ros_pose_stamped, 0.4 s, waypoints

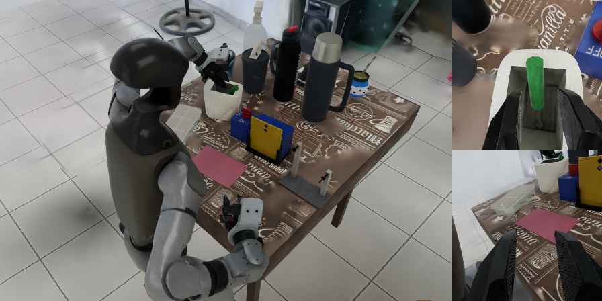R 108 -148 149, 44 90 -5, 86 -43 -27, 27. L 389 236 141, 51 -42 -75, -75 -64 -16, 26. Camera -240 -574 864, 43 56 -71, 79 -61 0
right_pose: {position: {x: 0.1081, y: -0.1478, z: 0.1494}, orientation: {x: -0.660, y: -0.299, z: -0.530, w: 0.441}}
right_gripper: {position: 0.0273}
left_pose: {position: {x: 0.3893, y: 0.2355, z: 0.1411}, orientation: {x: 0.839, y: -0.414, z: 0.345, w: 0.078}}
left_gripper: {position: 0.0258}

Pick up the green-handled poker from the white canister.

right_pose: {position: {x: 0.1080, y: -0.1478, z: 0.1493}, orientation: {x: -0.660, y: -0.299, z: -0.530, w: 0.441}}
right_gripper: {position: 0.0285}
left_pose: {position: {x: 0.3869, y: 0.2411, z: 0.1446}, orientation: {x: 0.833, y: -0.395, z: 0.372, w: 0.106}}
left_gripper: {position: 0.0268}
